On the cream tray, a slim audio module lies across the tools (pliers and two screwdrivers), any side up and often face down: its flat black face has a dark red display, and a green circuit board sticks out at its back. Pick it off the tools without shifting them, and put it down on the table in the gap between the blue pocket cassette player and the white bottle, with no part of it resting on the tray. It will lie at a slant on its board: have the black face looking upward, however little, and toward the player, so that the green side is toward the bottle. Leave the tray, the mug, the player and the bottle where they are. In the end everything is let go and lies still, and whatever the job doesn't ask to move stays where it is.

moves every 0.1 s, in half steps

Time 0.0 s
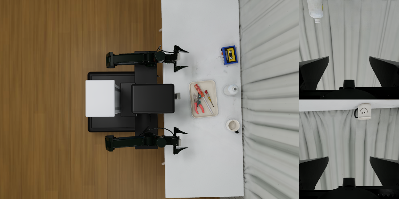C589 R562953193599511499502497600084 L563947324600500495505502600084

R508510514512506510460
R515520531523512521460
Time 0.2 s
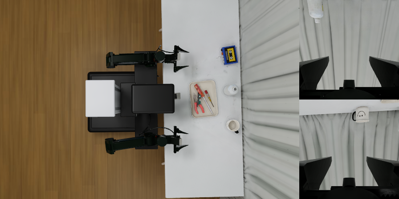C589 R563956196598517500501494600061 L563947324600500495505502600084

R521520531533522523472
R521514527535526521491
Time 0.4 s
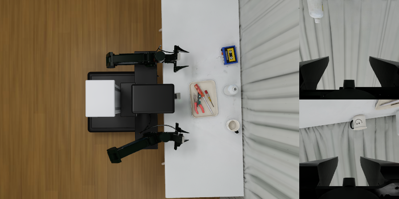C589 R564959200596527497507486599044 L563947324600500495505502600084

R521512527537526521500
R521514531537526521500
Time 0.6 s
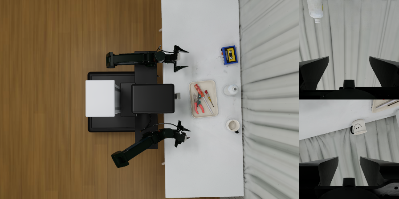C589 R566960204594535494515476596043 L563947324600500495505502600084

R519518533537524523500
R517522533535524525500
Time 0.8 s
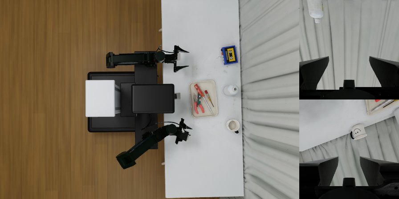C589 R568962207590543492523468592043 L563947324600500495505502600084

R517524533535524527500
R517526535535524527500
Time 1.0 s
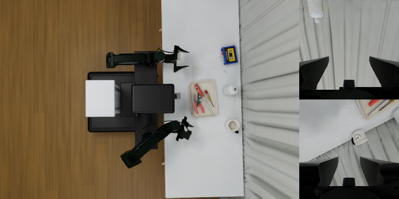C589 R570964211585551492532461586043 L563947324600500495505502600084

R515526537535522527500
R513526538535520527500
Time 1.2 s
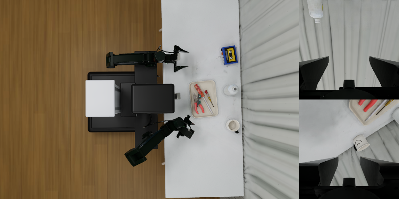C589 R572966215580560493541455579043 L563947324600500495505502600084

R513526538533520529500
R513526538533520529500
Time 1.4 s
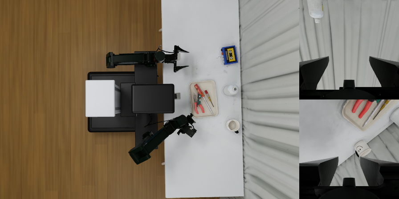C589 R573968219574567495549451572043 L563947324600500495505502600084

R513526538533520529500
R513526538533522529500
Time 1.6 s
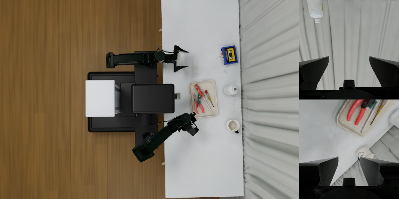C589 R575970223568574499557448564043 L563947324600500495505502600084

R513526538533522529500
R511526538531520529500
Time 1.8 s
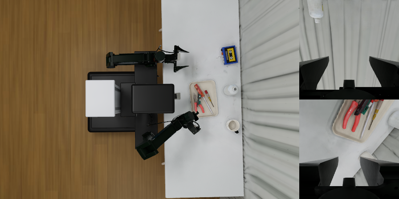C589 R576972227561579503565447554043 L563947324600500495505502600084

R511526538531520531500
R511526538531520531500
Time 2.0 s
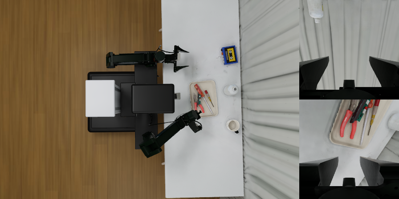C589 R578974232554584509573448545043 L563947324600500495505502600084

R511526538531520531500
R511526538531520531500
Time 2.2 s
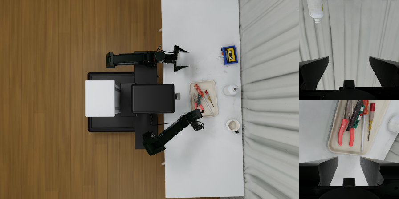C589 R579976236547587515580451536043 L563947324600500495505502600084

R511526540531520531500
R511526540531520531500
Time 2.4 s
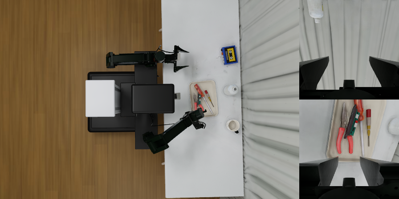C589 R580978240540589522585455526043 L563947324600500495505502600084

R511528540531520531500
R511528540531520531500
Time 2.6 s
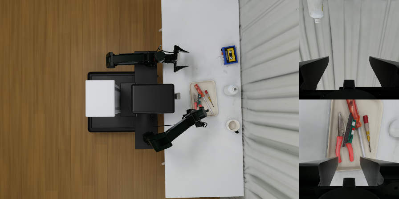C589 R582980245534590529590460517043 L563947324600500495505502600084

R509526538529518529500
R509522532525516527500
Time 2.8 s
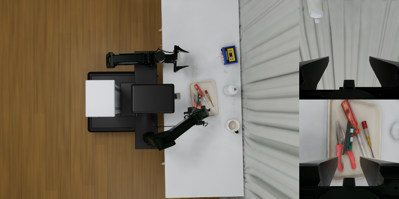C589 R583981248528589536594467509043 L563947324600500495505502600084

R507520526519514521500
R504514514510508514500
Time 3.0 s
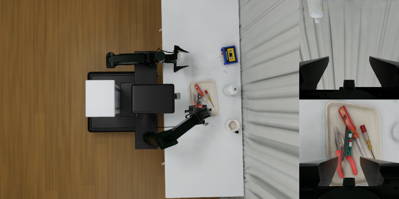C589 R584982251525588540596471504043 L563947324600500495505502600084

R502514510508508512500
R504516508508508512500
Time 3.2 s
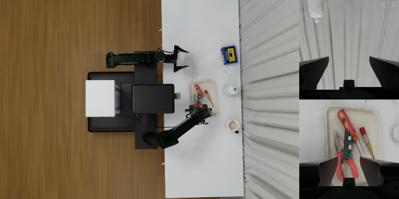C589 R584983252523587543596474501043 L563947324600500495505502600084

R502520508508508514500
R504518508508508512500
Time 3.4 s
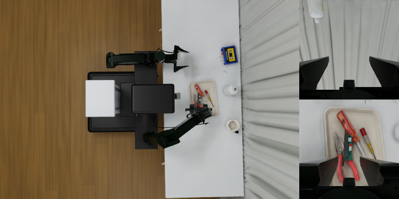C589 R585984253522587545597477499043 L563947324600500495505502600084

R504516510510506512500
R504516510510506512500
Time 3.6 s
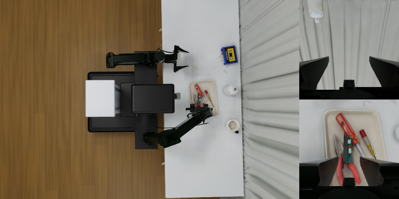C589 R585984255520586547598479497043 L563947324600500495505502600084

R502514506506506510500
R498512500500504506500
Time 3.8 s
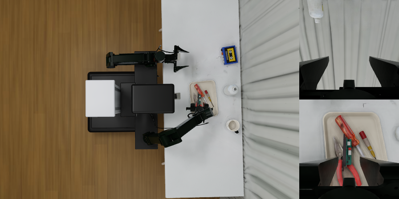C589 R585985255519585549598481495043 L563947324600500495505502600084

R498510496
R498510496
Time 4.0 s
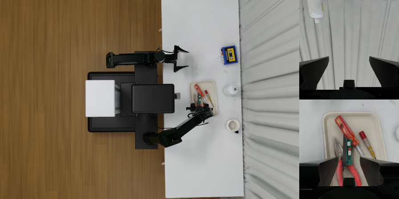C589 R585985256519585549598481495043 L563947324600500495505502600084

R498510496
R498510496
R498508496
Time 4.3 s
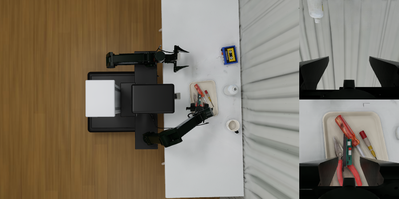C589 R585985255518585549598482495043 L563947324600500495505502600084

R498506496
R498504498
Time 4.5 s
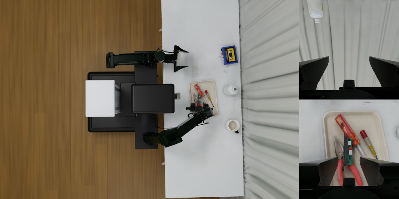C589 R585986255518586548598482494043 L563947324600500495505502600084

hold
hold
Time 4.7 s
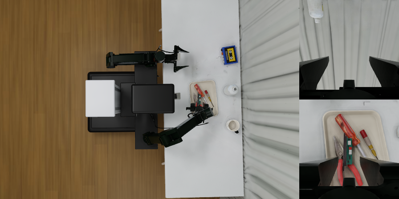C589 R585986255518586548598482494043 L563947324600500495505502600084

R502522504
R504542510
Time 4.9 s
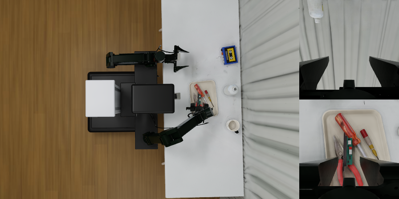C589 R585988255518586548598483494043 L563947324600500495505502600084

R506550508
R506542506
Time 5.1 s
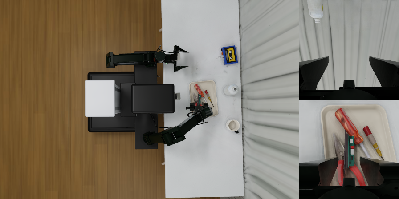C589 R585993256517586548598484494043 L563947324600500495505502600084

R508532504
R508526502
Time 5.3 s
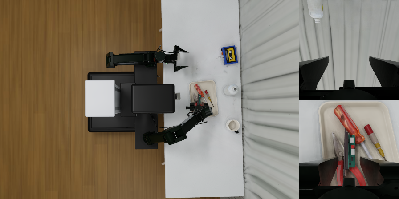C589 R586996256517586548598483494043 L563947324600500495505502600084

R506516502
R504510502
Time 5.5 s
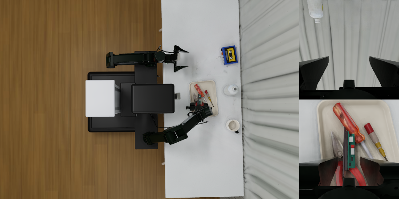C589 R586997256518586548598483494043 L563947324600500495505502600084

R502504502502500498465
R500502500502500500465
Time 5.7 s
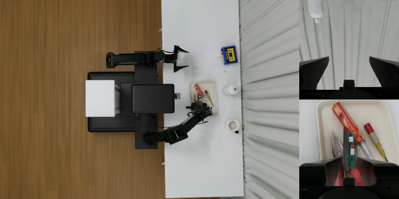C589 R587998257518586548598483494026 L563947324600500495505502600084

R500500500502500500478
R500500500500500500487
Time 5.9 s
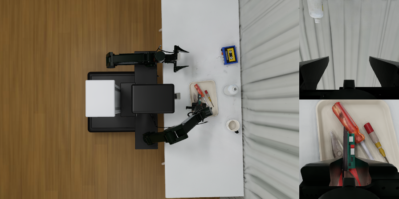C589 R587998256518586548598483494022 L563947324600500495505502600084

R500500502500498500487
R500500502500500500487
R500486500
R500472500
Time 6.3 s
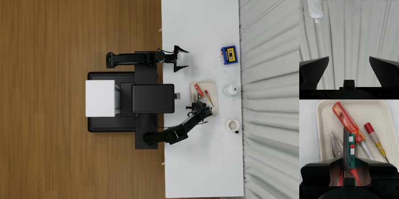C589 R586997256517586548598484494022 L563947324600500495505502600084

R496440500
R494416502
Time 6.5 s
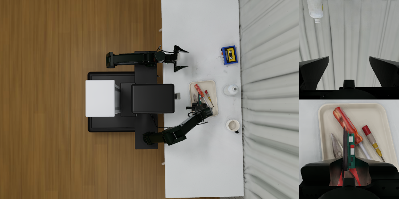C589 R586991256518586548598483494022 L563947324600500495505502600084

R494440502
R496476502
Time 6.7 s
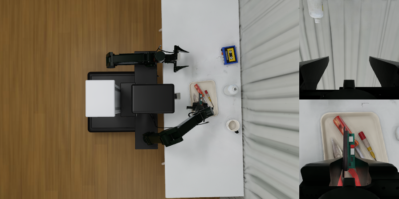C589 R586986257519585548598482494022 L563947324600500495505502600084

R494500498
hold
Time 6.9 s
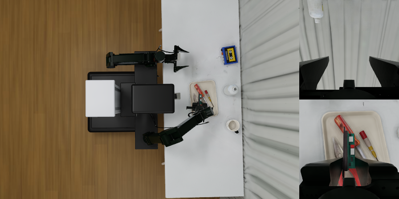C589 R586986256518586548598483494022 L563947324600500495505502600084

hold
hold
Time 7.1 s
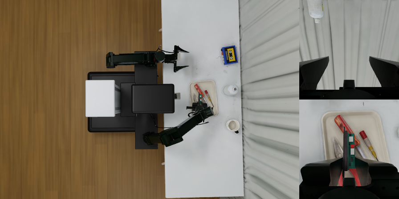C589 R586986256518586548598483494022 L563947324600500495505502600084

R510492502508508498490 L519504477492500510467
R518484505518516497490 L537510455483500517467
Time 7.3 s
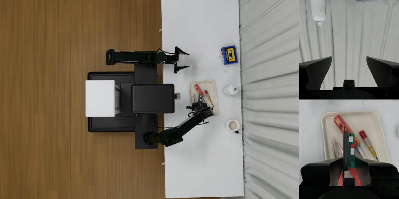C589 R586986256519585549598483491022 L565950320600506493506504600064

R524478507522520497490 L541502455479498515479
R526474507524522495490 L543492459478494511500
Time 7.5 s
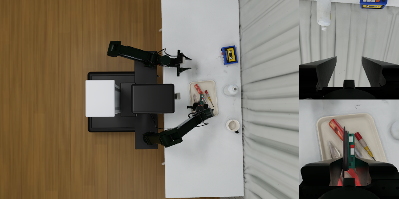C589 R588985257524582553597483483022 L569951315599512493506510599052

R526474509524522495490 L548494452475496515500
R526476507522520497490 L546498451475498515500
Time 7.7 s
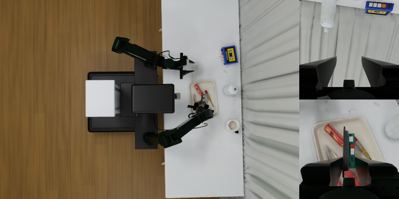C589 R590983257528578556595483475022 L573951310598518492505517598052

R528474507522520497490 L546500451475498515500
R526474507524522495490 L548502446475498517500
